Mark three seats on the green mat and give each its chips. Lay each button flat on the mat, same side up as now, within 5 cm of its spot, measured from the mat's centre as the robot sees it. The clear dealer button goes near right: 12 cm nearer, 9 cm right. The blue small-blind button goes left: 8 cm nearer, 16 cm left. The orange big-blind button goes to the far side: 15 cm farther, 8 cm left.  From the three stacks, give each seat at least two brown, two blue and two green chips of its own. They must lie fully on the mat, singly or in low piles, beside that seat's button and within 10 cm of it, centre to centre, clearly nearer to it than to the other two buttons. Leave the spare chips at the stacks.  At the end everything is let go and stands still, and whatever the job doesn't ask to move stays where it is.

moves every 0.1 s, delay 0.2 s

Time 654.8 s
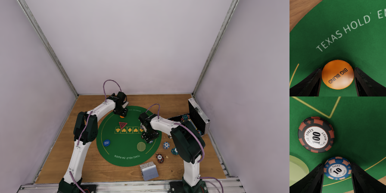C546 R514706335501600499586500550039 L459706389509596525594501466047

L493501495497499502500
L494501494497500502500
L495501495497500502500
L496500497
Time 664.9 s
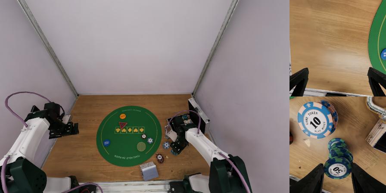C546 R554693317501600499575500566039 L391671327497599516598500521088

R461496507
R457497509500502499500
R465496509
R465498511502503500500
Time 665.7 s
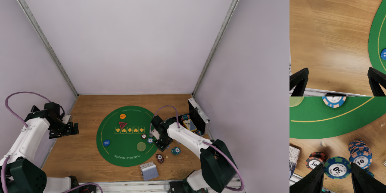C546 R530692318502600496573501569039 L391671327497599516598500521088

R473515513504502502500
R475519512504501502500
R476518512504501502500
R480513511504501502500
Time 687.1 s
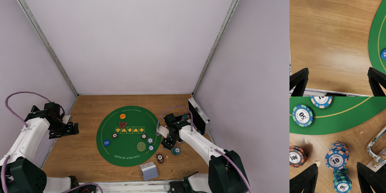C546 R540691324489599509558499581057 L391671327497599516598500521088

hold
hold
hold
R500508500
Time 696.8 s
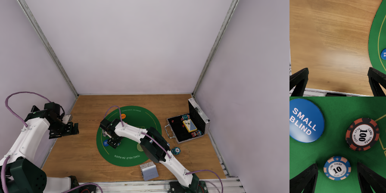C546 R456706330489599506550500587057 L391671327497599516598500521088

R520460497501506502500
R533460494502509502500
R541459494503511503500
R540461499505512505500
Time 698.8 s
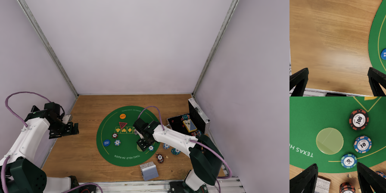C546 R508691322491599512577499564057 L391671327497599516598500521088

R533490499504508502500
R543494494503510502500
R534492496503508502500
R533491496503506502500
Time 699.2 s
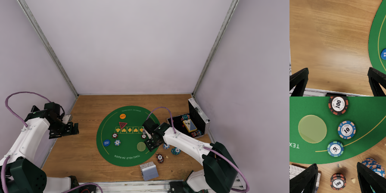C546 R519689321491598515583499556057 L391671327497599516598500521088

R534493495502505501500
R543495491501507500500
R534495491500505501500
R532494490500504501500
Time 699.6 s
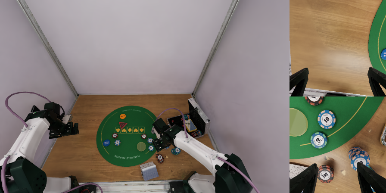C546 R531688321491598520588499547057 L391671327497599516598500521088

R534496489499504501500
R540497488499505501500
R532497489499504501500
R525500489499501502500
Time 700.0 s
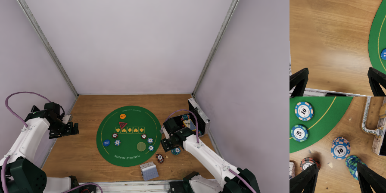C546 R545687320493597523593498537057 L391671327497599516598500521088

R520504489499500502500
R519506490499501502500
R517504492
R509501495500499502500
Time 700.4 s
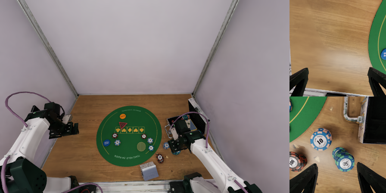C546 R553687319495597523595498532057 L391671327497599516598500521088

R503504496500498503500
R498506497500498503500
R497508498500498503500
R497506501502499503500
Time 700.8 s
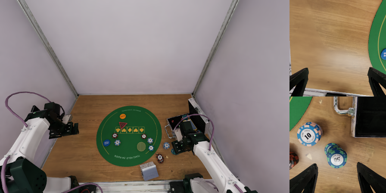C546 R558689317495597522595498530057 L391671327497599516598500521088

R497506503502499503500
R497506504502499502500
R497504504503499502500
R497502504502499502500
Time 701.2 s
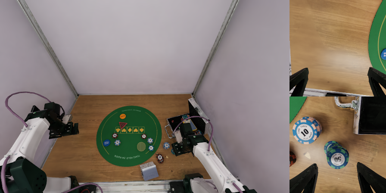C546 R558692316495598521595499530057 L391671327497599516598500521088

R497500503502499502500
R497498503
R497498503
R497499503
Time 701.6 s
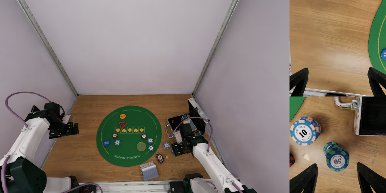C546 R558693316495597522595498530057 L391671327497599516598500521088

R497499502
R498499501
hold
hold
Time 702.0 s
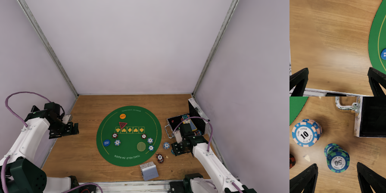C546 R557693317494597523595499531057 L391671327497599516598500521088

hold
hold
R502507501
R503516501
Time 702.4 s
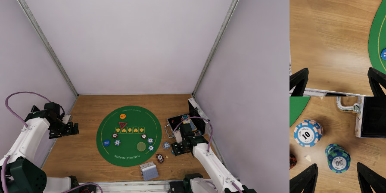C546 R557693317493597523595500531057 L391671327497599516598500521088

R503518501
R501515502
R500508505
R500504505
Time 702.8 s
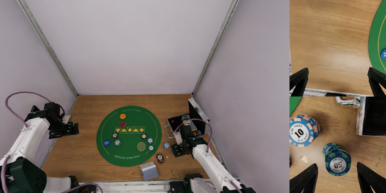C546 R558697316493597522595500531057 L391671327497599516598500521088

R500503503
R500503501
R500503500499500500495
R500502500499500500495
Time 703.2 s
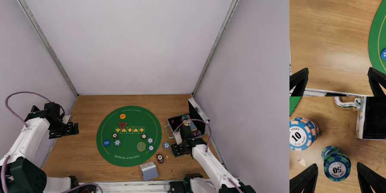C546 R558698317493597524595500531057 L391671327497599516598500521088

R500502500499500500494
R500501500499500500494
R500501500499500500494
R500500500500500500494
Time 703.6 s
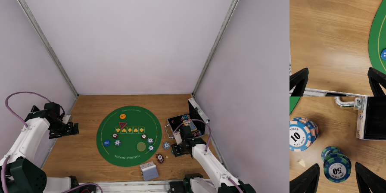C546 R558698317493597523595500531049 L391671327497599516598500521088

R500499500500500500494
R500499500500500500494
R500499500500500500494
R500499500500500500494
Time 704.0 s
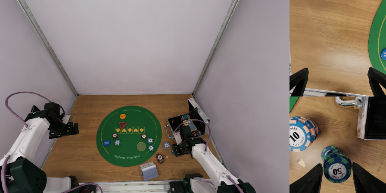C546 R558699317493597523595500531042 L391671327497599516598500521088

R500499500500500500494
R500499500500500500495
R500499500500500500495
R499488500500500500507
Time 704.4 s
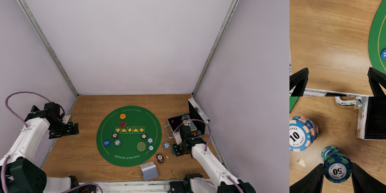C546 R558699317493597523595500531039 L391671327497599516598500521088

R498477501
R484471501
R470469504
R469478501
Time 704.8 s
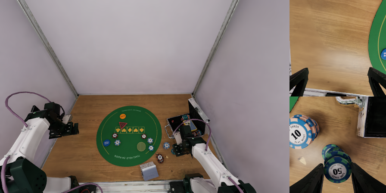C546 R558697317493597522595500531039 L391671327497599516598500521088

R468489499500503499500
R469495501499506498500
R463498504500506497500
R471496507501506498500
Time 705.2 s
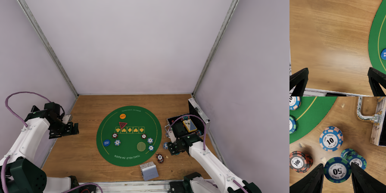C546 R545691316489597521593502537039 L391671327497599516598500521088

R471495510504508499500
R468495513505508499500
R458496513505506499500
R466495513505505500500
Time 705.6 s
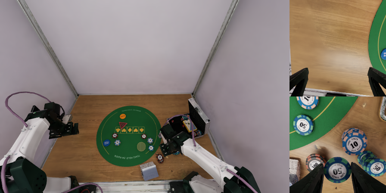C546 R537692314491598518593502537039 L391671327497599516598500521088

R466495514506506501500
R464495514506506501500
R455496514506505500500
R463496512506504500500
